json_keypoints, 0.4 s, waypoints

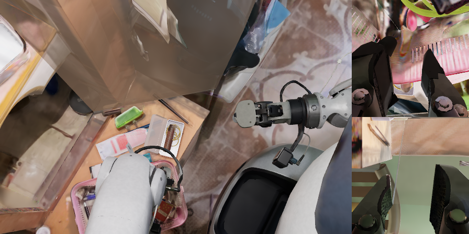R 242 -136 59, 83 55 -4, 3 2 100, 32. L 339 74 74, -6 -12 -99, 96 28 -9, 19. Camera 280 82 1078, 8 -15 -99, -88 -48 0
{"right": {"points": [141.6, -201.8, 63.8, 241.0, -136.4, 33.6, 242.5, -135.1, 85.2]}, "left": {"points": [346.6, 87.7, 193.2, 357.8, 79.3, 72.5, 321.0, 68.4, 76.0]}}

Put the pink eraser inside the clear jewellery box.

{"right": {"points": [141.7, -201.8, 63.7, 241.0, -136.4, 32.8, 242.5, -135.1, 85.9]}, "left": {"points": [345.4, 84.6, 168.5, 355.3, 75.6, 47.7, 318.4, 65.8, 51.5]}}
